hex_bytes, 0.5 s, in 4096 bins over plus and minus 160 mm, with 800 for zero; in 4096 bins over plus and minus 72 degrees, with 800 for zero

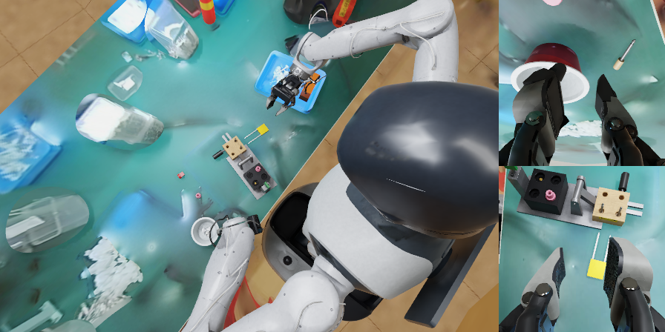R 94 938 401, -52 58 -63, -77 0 64, 35. L -80 1072 -56, -22 97 -5, 30 1 -95, 24. Camera 1179, 1 98 20, 100 -1 0

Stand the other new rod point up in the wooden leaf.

800800800800800800B58640AF0B46866715973CCE
